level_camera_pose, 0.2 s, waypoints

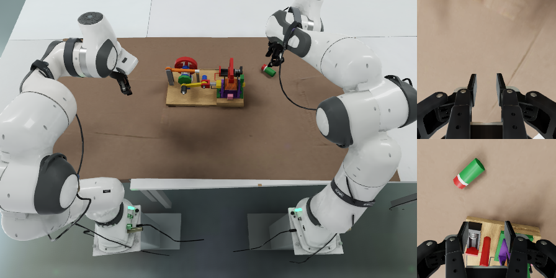R 250 894 794, -21 97 9, 8 11 -99, 52. L -339 845 610, 0 100 1, 32 1 -95, 28. Camera 1049, -2 91 42, 100 2 0
R563723449479597509508511401052 L415711403500600501532501405028

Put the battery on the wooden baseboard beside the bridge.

R568727450475596514480509402052
